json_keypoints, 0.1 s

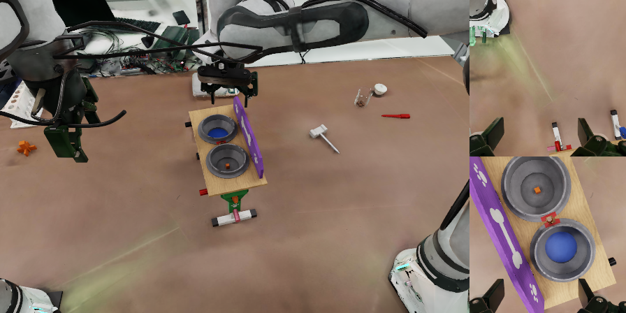R 431 -46 288, -1 1 -100, 22 98 1, 87. L 208 245 415, 0 1 -100, 100 -8 0, 88. Camera -202 3 857, 62 -6 -79, -10 -99 0
{"right": {"points": [431.9, -48.2, 408.4, 418.8, -98.8, 287.7, 442.5, 5.9, 289.0]}, "left": {"points": [208.0, 244.5, 534.6, 261.3, 240.9, 414.4, 153.8, 249.5, 414.8]}}

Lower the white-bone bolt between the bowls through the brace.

{"right": {"points": [431.4, -88.0, 405.1, 407.3, -132.2, 283.6, 451.2, -34.0, 286.9]}, "left": {"points": [208.2, 244.4, 534.5, 261.2, 241.1, 414.2, 154.1, 249.5, 414.8]}}
